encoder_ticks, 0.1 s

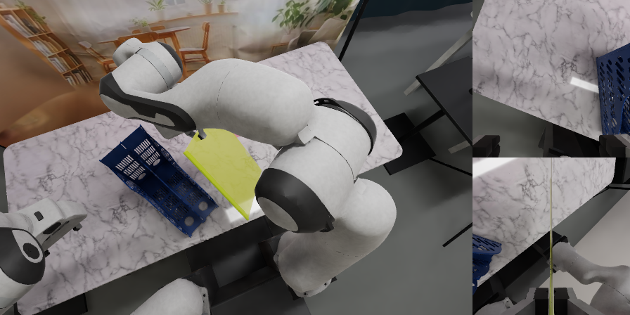R joints 7 14 21 -101 -4 68 104, 406 -36 348, -65 -33 -69, -27 -74 62, 4. L joints 18 -44 12 -158 9 114 46, 272 381 340, 0 0 -100, 37 -93 0, 78. Camera 81 -16 986, 33 -14 -93, -38 -92 0
2122,2208,2285,901,2001,2817,3237,4,2248,1548,2184,249,2152,3350,2567,78

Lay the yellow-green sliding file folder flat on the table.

2123,2251,2260,897,2002,2860,3350,0,2208,1542,2129,229,2111,3361,2499,78
